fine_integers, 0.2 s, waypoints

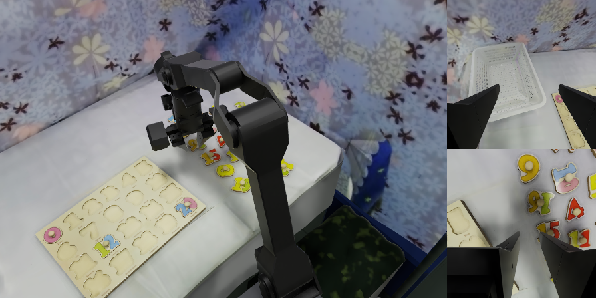R 401 -297 55, 12 -6 -99, -30 -95 2, 27. L 353 231 289, 77 -1 -64, 0 -100 1, 86. Camera -126 -18 698, 55 -38 -74, -60 -80 -3
40125,-29665,5481,30578,-4605,2007,2666,35322,23058,28906,28319,65,13313,8600

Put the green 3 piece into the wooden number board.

44767,-37575,5466,29538,-7458,3341,2613,35325,23060,28928,28314,72,13321,8600
